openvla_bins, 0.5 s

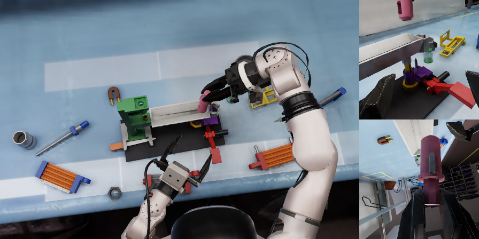R 59 -55 773, -79 35 50, 8 87 -49, 15. L 35 72 851, 53 -76 38, 84 51 -15, 80. Camera 952, 0 -28 -96

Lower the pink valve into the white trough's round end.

141 132 141 162 141 105 0 128 128 128 128 128 128 245
